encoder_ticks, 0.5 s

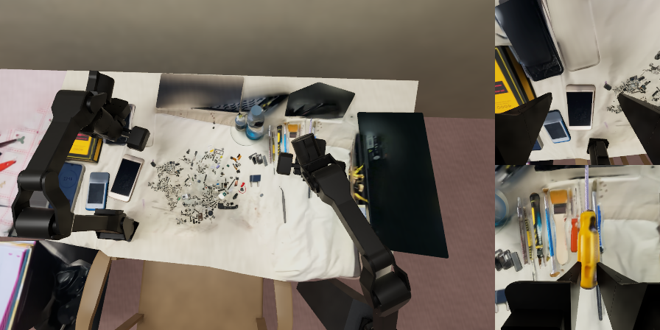R joints 46 132 115 -54 13 30, 393 -51 68, 38 7 -92, 22 -97 1, 14. L joints 18 90 70 -72 0 13, 247 480 111, -3 -1 -100, 9 -100 1, 85. Camera 160 52 912, 19 7 -98, 37 -93 0
2566,3546,3356,1433,2191,2395,14,2255,3067,2841,1228,2049,2193,85

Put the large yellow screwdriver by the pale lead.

2610,3366,3100,1502,2201,2418,0,2255,3067,2841,1228,2049,2193,86
